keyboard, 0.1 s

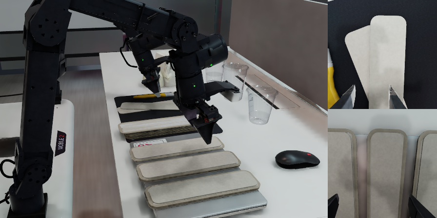R 84 369 717, 23 97 7, 29 0 -96, 80. L -21 420 1111, 37 93 1, -1 2 -100, 39. Camera 475, 0 40 92, 100 0 0

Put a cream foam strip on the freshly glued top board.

R> x1 L> d1 s2 j1
